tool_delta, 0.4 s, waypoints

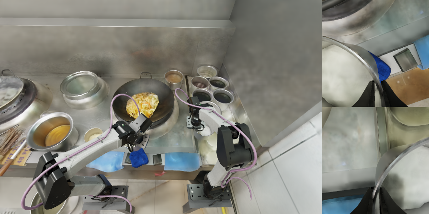R 211 754 471, 13 96 24, 99 -11 -9, 6. L -99 694 351, 11 92 37, 93 4 -37, 6. Camera 917, 0 77 64, 100 -1 0

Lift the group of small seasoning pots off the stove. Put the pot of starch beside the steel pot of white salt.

R496574521504498497494 L543627529496494524494
